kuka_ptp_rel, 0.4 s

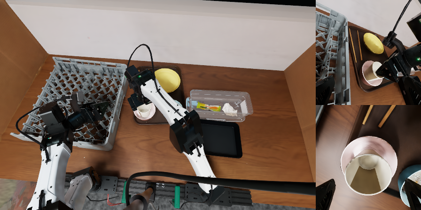R joints 42 137 131 -76 2 8, 379 73 124, 12 6 -99, 53 -85 1, 91. L joints 24 56 32 -9 52 -12, 303 246 229, 81 -48 -34, -22 -79 58, 91. Camera 4 -24 849, 46 3 -89, 8 -100 1

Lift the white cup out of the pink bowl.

R: PTP_REL {A1 0.02, A2 -1.83, A3 -9.45, A4 9.09, A5 -0.12, A6 0.00}
R: GRIP(91.4)
